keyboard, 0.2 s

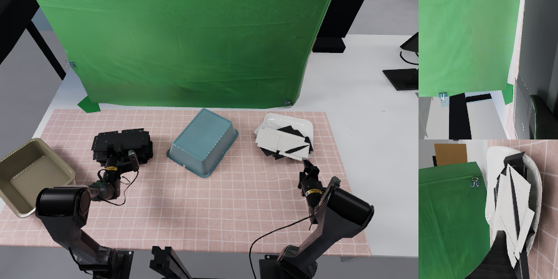R 384 857 440, 9 33 94, -4 94 -33, 58. L -362 815 517, -13 23 96, 1 97 -24, 2. Camera 941, 0 83 56, 100 0 0

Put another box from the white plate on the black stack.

R> f1 L> d1 r1 l1 x2
